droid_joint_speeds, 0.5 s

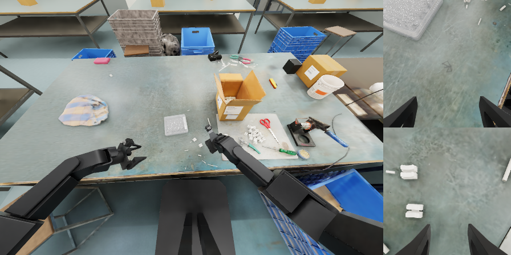R joints -5 21 41 -94 -19 -6 54, 462 -83 44, 43 27 -86, 56 -83 2, 39. L joints -17 -48 -8 99 29 -41 -23, 380 274 111, 40 -58 -71, -82 -57 1, 66. Torso joints 0. Base. Camera 218 23 637, 50 0 -86, -1 -100 0

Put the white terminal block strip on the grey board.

[0.06, -0.18, 0.01, -0.02, 0.15, -0.18, 0.10, 0.59, 0.00, 0.00, 0.00, 0.00, 0.00, 0.00, 0.00, 0.33, 0.000, 0.000, 0.000, 0.000]
